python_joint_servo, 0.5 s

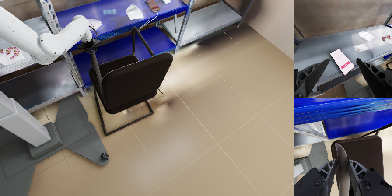R joints -123 -59 130 -77 -8 49 44, 116 -601 0, 12 -14 -98, -23 -97 11, 27. L joints 121 -85 -143 -101 7 8 -73, 249 404 135, 75 -30 -59, -36 -93 2, 82. Camera -789 -359 950, 38 -34 -86, -54 -83 9
right.servo_j([-2.141, -1.036, 2.270, -1.340, -0.134, 0.851, 0.760])
right.gripper.move(0.027)
left.servo_j([2.105, -1.488, -2.503, -1.767, 0.116, 0.148, -1.277])
left.gripper.move(0.082)

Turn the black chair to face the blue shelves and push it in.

right.servo_j([-2.157, -1.040, 2.284, -1.354, -0.123, 0.835, 0.767])
right.gripper.move(0.019)
